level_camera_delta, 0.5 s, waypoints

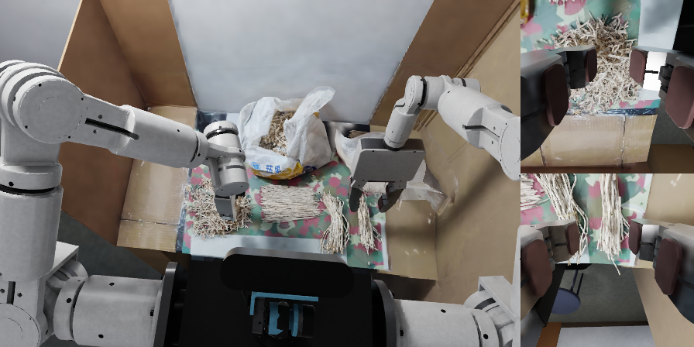R 333 1135 361, 3 97 -23, 100 -4 -6, 70. L -64 1143 363, 0 100 0, -12 0 -99, 50. Camera 1266, 2 93 38, 100 -2 0

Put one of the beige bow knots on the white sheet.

R500500500500500501499 L500500500500500500497
